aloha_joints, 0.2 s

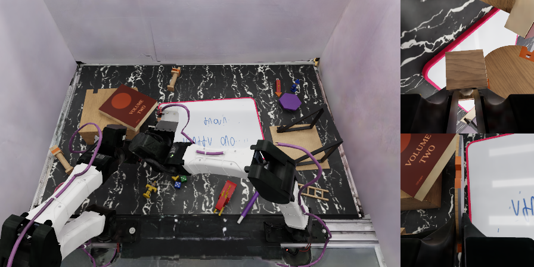R joints 71 117 90 -13 55 52, 290 145 155, 92 13 -38, 4 -97 -25, 5. L joints -16 57 30 -22 -3 -94, 264 204 103, 64 -12 -76, 75 -14 65, 19. Camera -168 12 930, 51 -1 -86, 0 -100 1
[-0.275, 0.993, 0.516, -0.392, -0.057, -1.641, 0.21, 1.242, 2.048, 1.565, -0.235, 0.962, 0.907, 0.05]

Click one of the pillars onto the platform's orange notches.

[-0.261, 1.034, 0.559, -0.401, -0.043, -1.633, 0.00, 1.242, 2.048, 1.565, -0.235, 0.964, 0.907, 0.00]
